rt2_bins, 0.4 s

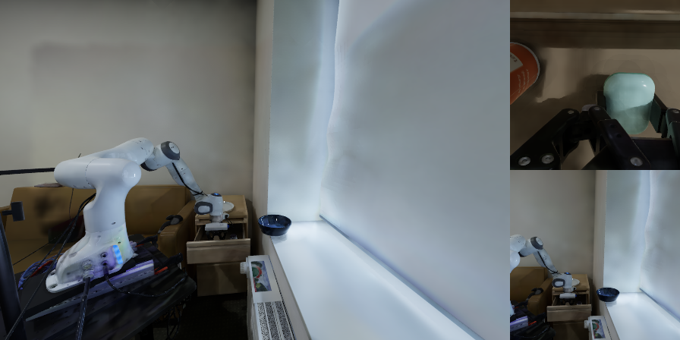R 547 52 55, -2 0 -100, -69 73 1, 45. Camera -118 -785 702, 78 61 -13, 62 -79 2

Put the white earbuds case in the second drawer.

0 128 128 120 128 128 128 239
